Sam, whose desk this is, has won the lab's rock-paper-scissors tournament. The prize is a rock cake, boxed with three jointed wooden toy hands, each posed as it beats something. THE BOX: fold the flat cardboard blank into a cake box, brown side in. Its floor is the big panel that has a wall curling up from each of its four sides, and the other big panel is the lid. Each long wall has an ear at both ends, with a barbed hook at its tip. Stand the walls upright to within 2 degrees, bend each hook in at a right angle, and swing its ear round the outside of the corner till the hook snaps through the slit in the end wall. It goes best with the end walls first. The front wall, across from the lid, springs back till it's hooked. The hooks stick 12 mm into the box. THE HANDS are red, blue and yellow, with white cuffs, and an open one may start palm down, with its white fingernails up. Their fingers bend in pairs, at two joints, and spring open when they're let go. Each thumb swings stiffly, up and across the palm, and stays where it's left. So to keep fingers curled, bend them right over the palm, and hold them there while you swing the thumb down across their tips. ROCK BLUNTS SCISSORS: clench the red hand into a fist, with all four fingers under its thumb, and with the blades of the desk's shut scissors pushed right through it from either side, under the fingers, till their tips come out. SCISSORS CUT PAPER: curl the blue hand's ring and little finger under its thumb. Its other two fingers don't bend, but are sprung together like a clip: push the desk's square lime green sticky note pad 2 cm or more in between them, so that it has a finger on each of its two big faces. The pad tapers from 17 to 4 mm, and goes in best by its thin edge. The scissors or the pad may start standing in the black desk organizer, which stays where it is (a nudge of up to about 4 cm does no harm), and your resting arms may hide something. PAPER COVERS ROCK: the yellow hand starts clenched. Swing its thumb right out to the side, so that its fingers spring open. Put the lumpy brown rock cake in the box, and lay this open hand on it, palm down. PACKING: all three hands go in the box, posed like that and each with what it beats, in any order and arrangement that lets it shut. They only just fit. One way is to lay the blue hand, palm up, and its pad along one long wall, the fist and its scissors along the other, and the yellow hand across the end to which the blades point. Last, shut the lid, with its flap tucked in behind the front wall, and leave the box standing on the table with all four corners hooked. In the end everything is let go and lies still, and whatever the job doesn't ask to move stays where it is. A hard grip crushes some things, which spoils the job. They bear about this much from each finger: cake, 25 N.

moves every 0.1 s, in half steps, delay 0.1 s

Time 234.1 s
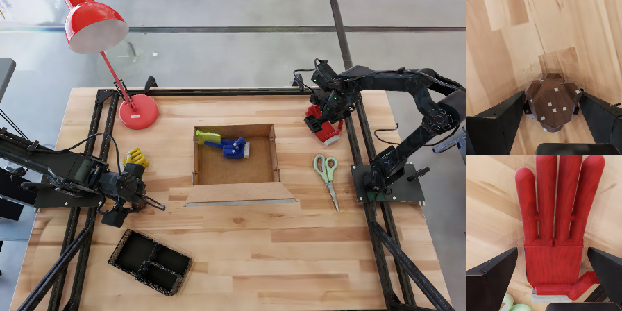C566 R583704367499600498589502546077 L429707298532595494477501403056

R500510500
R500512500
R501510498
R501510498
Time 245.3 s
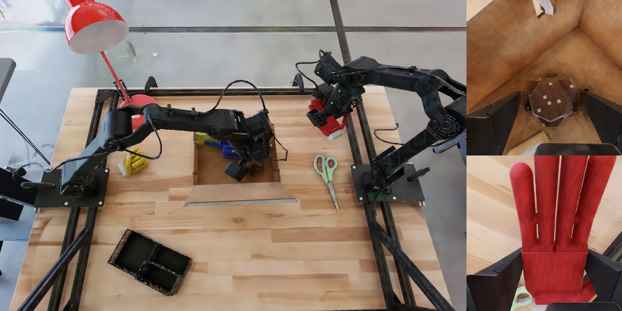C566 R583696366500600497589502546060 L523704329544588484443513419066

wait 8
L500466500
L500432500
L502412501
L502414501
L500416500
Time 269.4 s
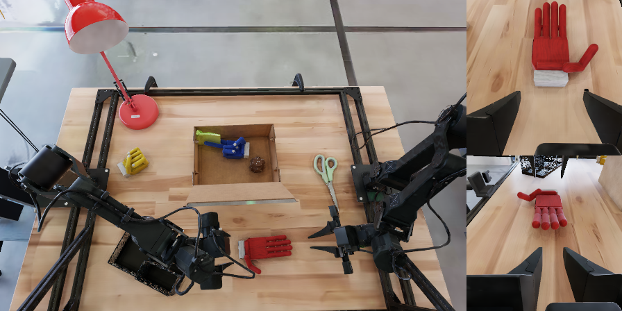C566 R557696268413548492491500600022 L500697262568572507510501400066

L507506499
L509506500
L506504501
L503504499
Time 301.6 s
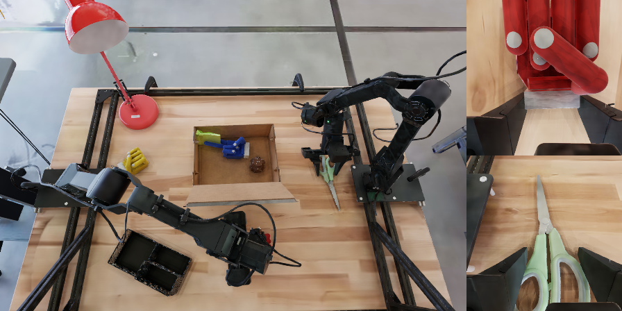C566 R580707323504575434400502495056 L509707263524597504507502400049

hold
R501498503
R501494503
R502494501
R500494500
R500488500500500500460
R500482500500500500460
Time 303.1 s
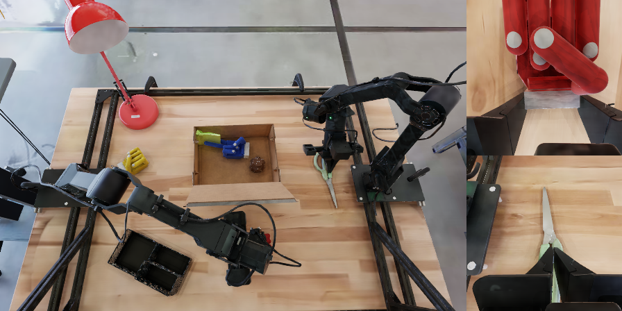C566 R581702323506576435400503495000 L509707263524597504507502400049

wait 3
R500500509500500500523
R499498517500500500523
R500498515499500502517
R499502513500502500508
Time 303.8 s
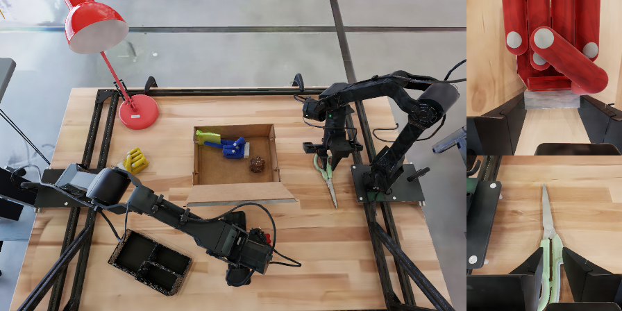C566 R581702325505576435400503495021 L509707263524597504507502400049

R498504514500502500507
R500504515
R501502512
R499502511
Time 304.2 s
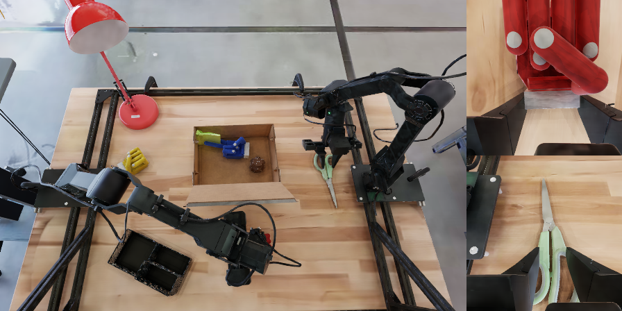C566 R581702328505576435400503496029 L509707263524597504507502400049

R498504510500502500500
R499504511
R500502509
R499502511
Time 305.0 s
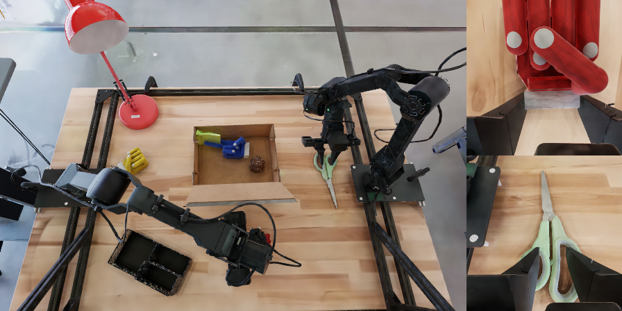C566 R581704331504576435400503497029 L509707263524597504507502400049

R500502509500502500500
R498502510
R498504510
R499502506
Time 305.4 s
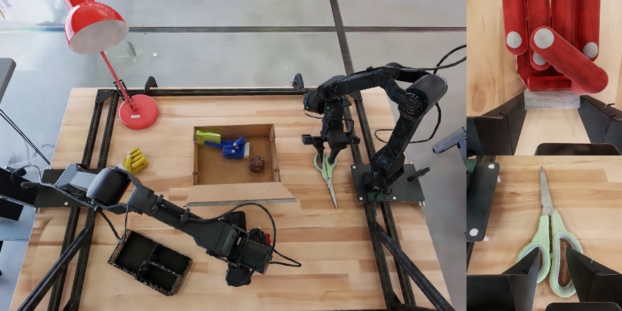C566 R580704333503576435400503498029 L509707263524597504507502400049

hold
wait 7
R500504500
R503508499
R503510499
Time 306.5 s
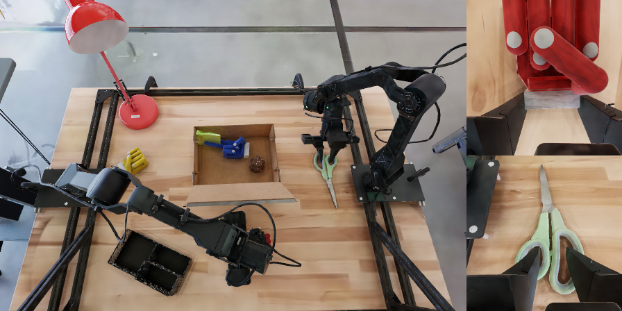C566 R580705333503576435400503498029 L509707263524597504507502400049

R502510501
R500506500
R500504500
R501506498
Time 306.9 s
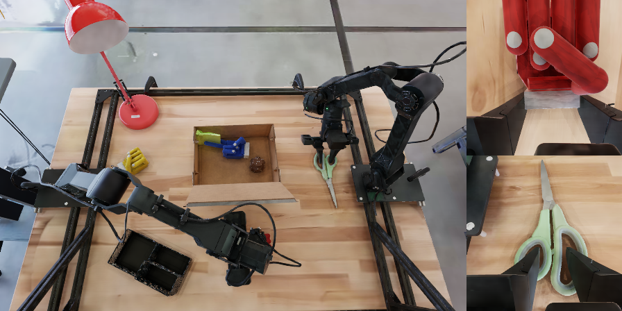C566 R581706334503576435400503498029 L509707263524597504507502400049

R500506500
R500506500
R500506500
R500506500
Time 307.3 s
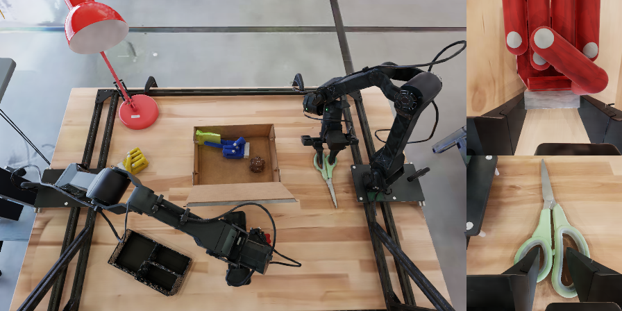C566 R581707333503575434400503498029 L509707263524597504507502400049

R500504500500500500471
R499502502502500501471
R499500502502500501476
R500500500500500500476
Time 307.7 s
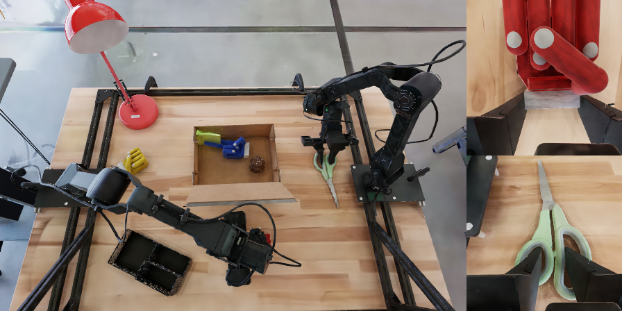C566 R581707333503575434400503498024 L509707263524597504507502400049

R500500500500500500476
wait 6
R500498500
R500494500
R500490500
R499490502
R501490498
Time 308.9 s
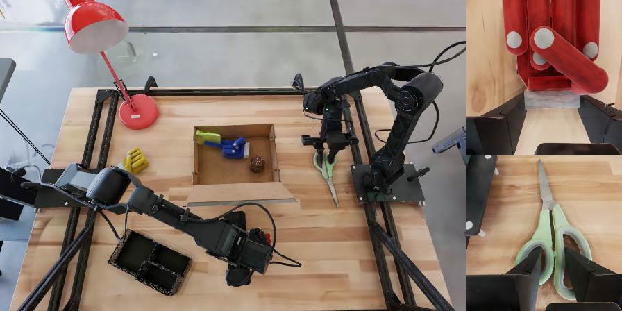C566 R581707334503576435400503498024 L509707263524597504507502400049

R501488498
R500492500
hold
hold
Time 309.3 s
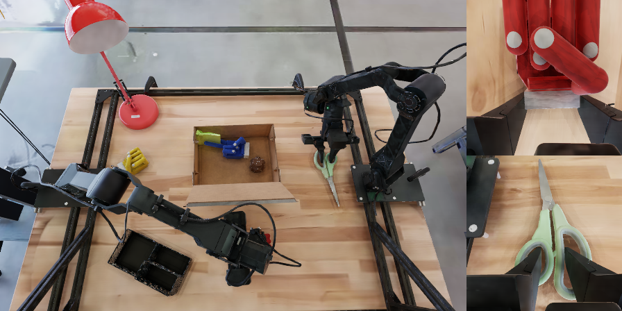C566 R581705334503576435400503498024 L509707263524597504507502400049

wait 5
L499482488
L498466479
L489434462501502494490
L483412450501502489490
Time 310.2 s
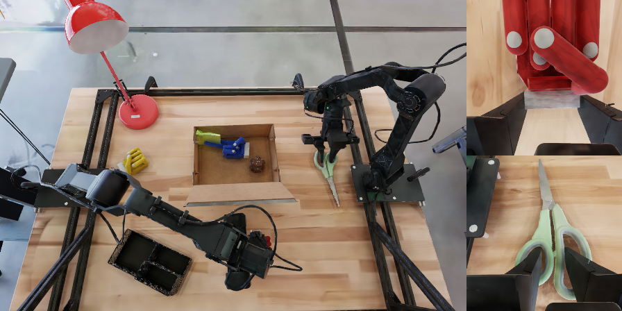C566 R581705334503576435400503498024 L509705261524597504507502400049

L479398451499502484490
L478394457498502481490
L478392470497502479490
L477390478497502479490
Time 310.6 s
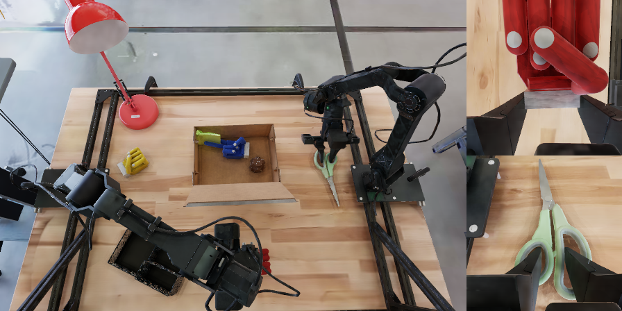C566 R581705334503576435400503498024 L505684251535594502505501400049

L475388487495500478490
L475388493495500478490
L473390505493498477490
L473390512491496476490
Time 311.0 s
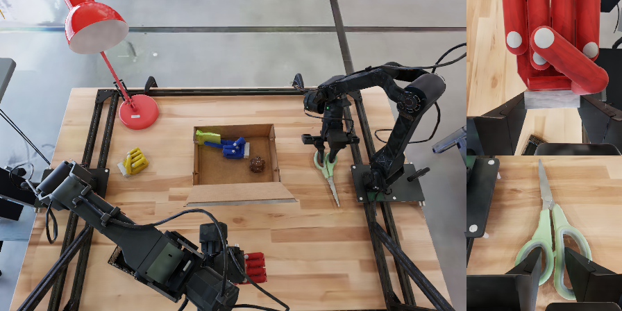C566 R581705334503576435400503498024 L500661248548587499503497400049

L472390522490494478490
L471392531490494478490
L472396542488492477490
L474400552488490477490
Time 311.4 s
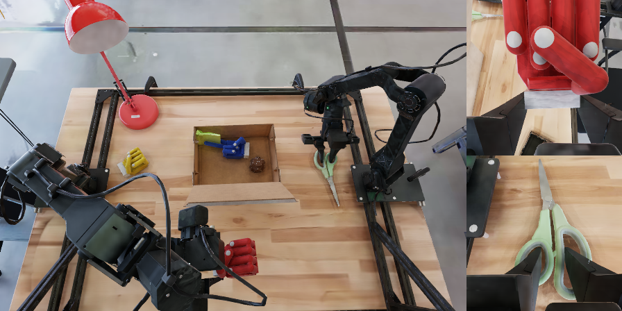C566 R581705334503576435400503498024 L494640252562579495506489401049

L477408564488488479490
L479414574487486481490
L484426587486482483490
L488434593485480484490
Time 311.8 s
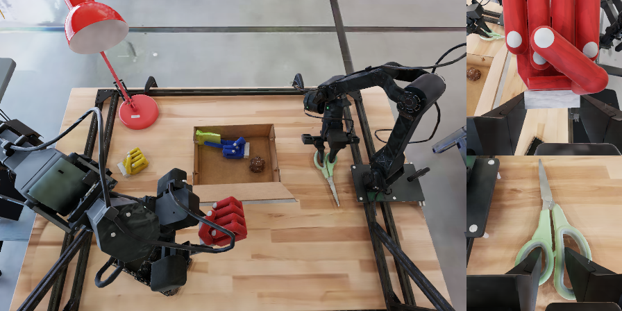C566 R581705334503576435400503498024 L490624263571570494511481402049

L493456574490484489490
L497476549494488495490
L499488530496492498490
L499490526496494498490
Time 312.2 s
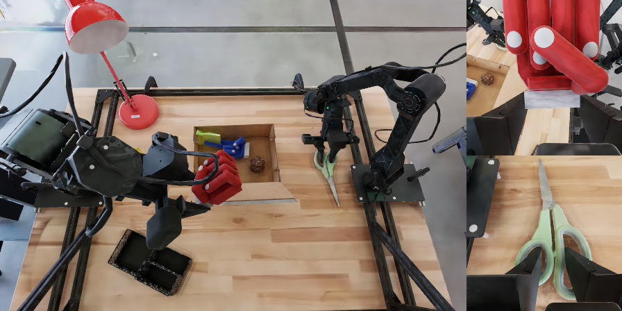C566 R581705334503576435400503498024 L489614279577564498521473406049

L498488523497496497490
L499492517497496497490
L500494515
L500494513
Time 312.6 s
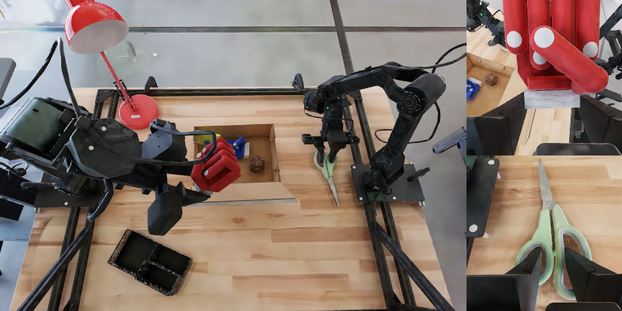C566 R581705334503576435400503498024 L489613283578563499523470407049

L501494512498498499490
L499492511
L499494511499496497490
L500494509
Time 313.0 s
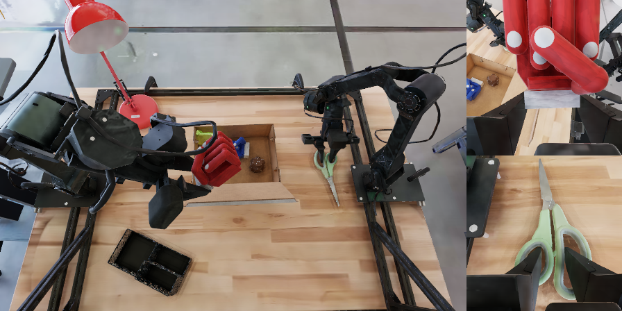C566 R581705334503576435400503498024 L489612285578563500524469408049

L500496504
L499496502
hold
hold
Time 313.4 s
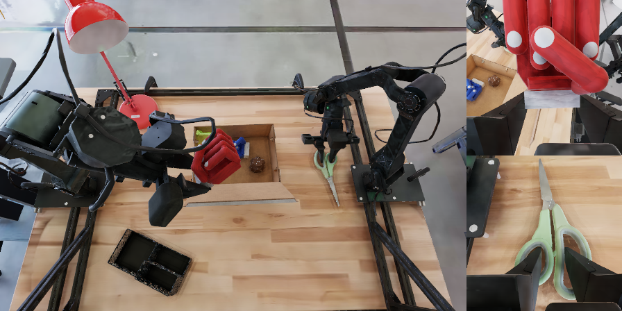C566 R581705334503576435400503498024 L489612286578562500525469408049

hold
L513516510498496505490
L541562536496484518490
L571624572492468536490
L584682609488454550490
L573714639483444556490
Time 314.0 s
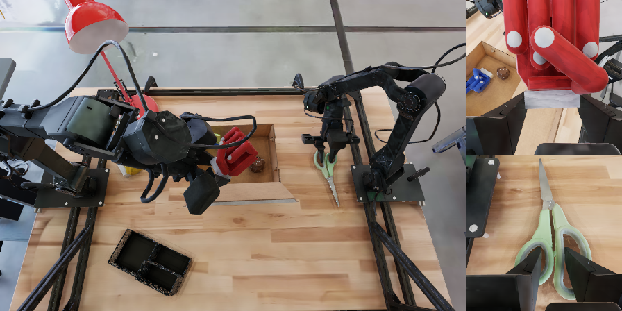C566 R581705334503576435400503498024 L499628296566574509543472415049

L544724654479440556490
L512708646479444552490
L492666619481452542490
L486602573488470525490
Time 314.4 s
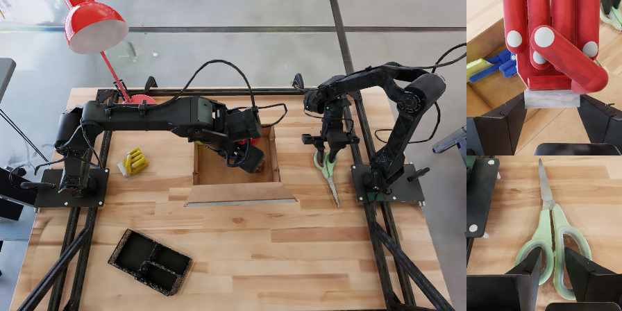C566 R581705334503576435400503498024 L506670325529594517581486443049

L492542527493488510490
L498506504
hold
hold
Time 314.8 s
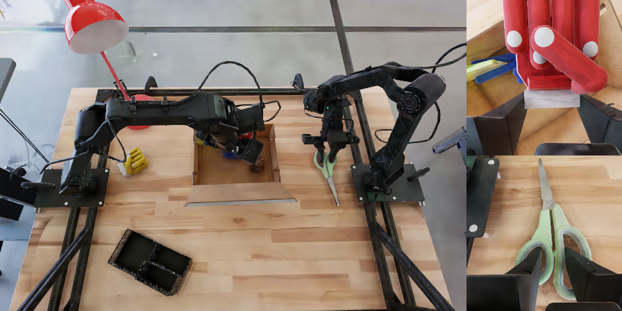C566 R581705334503576435400503498024 L504680331519597515587490452049

hold
R500498500500502500490
R498494505504510500490
R494486513508520497490
R492476518511530496490
R492468523512538497490
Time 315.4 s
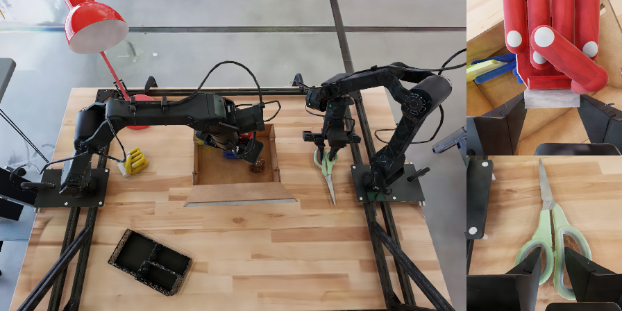C566 R580703335498578438400504507024 L504679331520597515587490452049

R492462527514546498490
R493458530514552498490
R495452531514556498490
R497446530513562500490
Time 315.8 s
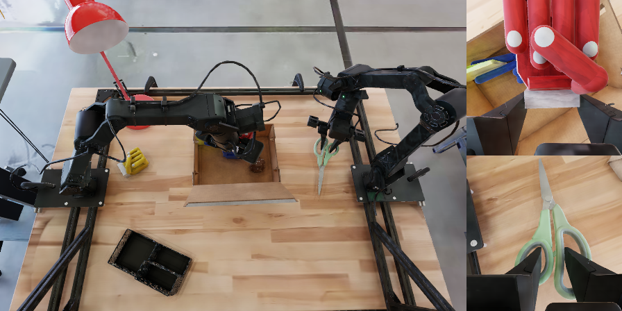C566 R579695341481584450408503539024 L504679331520597515587490452049

R498442528513564501490
R502442525509566504490
R503442521508566506490
R507442519507566508490
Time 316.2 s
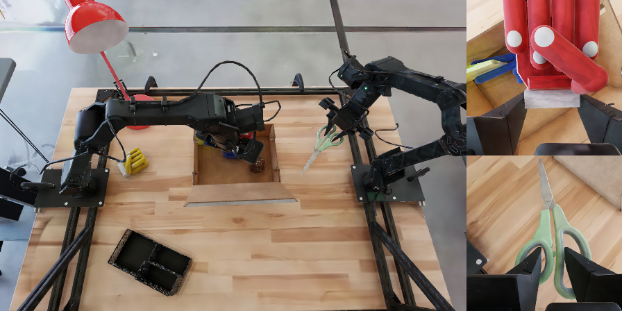C566 R579684347462587470434498575024 L504679331520597515587490452049

R509444515505562509490
R511446509503556512490
R509450504502552514490
R507456503503546512490
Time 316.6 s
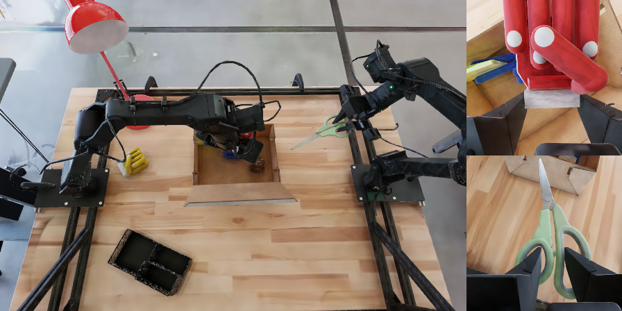C566 R581673350448585492471492595024 L504679331520597515587490452049

R506464501501538512490
R506470501501530512490
R505478498500522509490
R503488497500514504490
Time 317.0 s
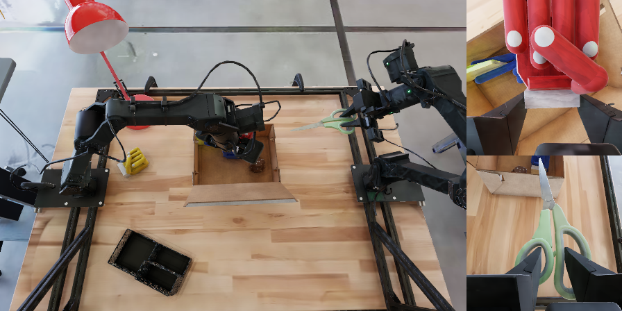C566 R582666350442581507497490599024 L504679331520597515587490452049

R500496500499506502490
hold
hold
hold
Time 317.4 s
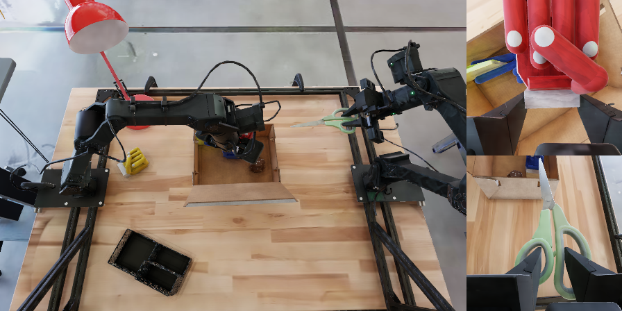C566 R583665350441580509502490599024 L504679331520597515587490452049

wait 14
R501500498
R497502497499500497490
R494504493495502496490
R491506491494504493490
R489508491494506493490
R486508487493506492490
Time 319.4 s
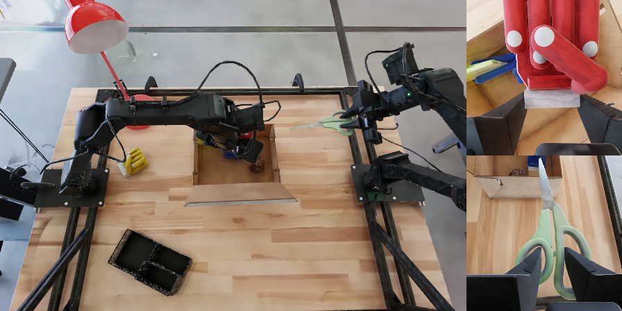C566 R582665349443582507502493600024 L504679331520597515587490452049

R484508486492508490490
R481508485493510490490
R479506484495512491490
R477504483495514491490
